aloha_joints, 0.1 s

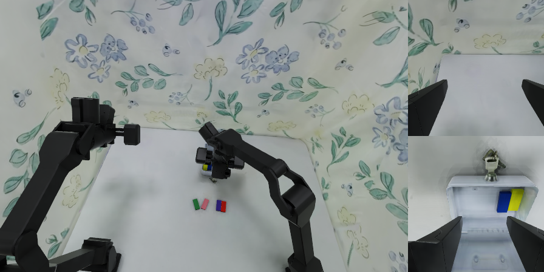R joints 39 123 101 -56 11 -137, 380 -44 81, 28 -2 -96, 8 100 0, 50. L joints -1 70 74 -45 0 -1, 349 306 293, 76 -1 -65, 0 -100 1, 86. Camera -68 7 803, 63 2 -78, 7 -100 2
[-0.015, 1.215, 1.294, -0.791, -0.008, -0.015, 1.00, 0.685, 2.139, 1.761, -0.982, 0.195, -2.396, 0.58]

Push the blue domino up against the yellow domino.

[-0.015, 1.215, 1.294, -0.791, -0.008, -0.015, 1.00, 0.650, 1.947, 1.569, -0.952, 0.215, -2.434, 0.58]
